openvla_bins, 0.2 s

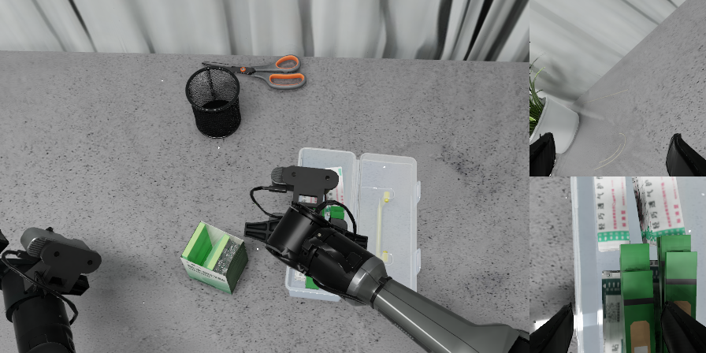R 65 87 849, 12 7 99, 99 9 -12, 57. L -318 69 725, -40 -69 61, 59 31 74, 74. Camera 859, -2 -45 -89

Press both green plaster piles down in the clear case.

129 126 125 131 129 128 144 128 128 128 128 128 128 190
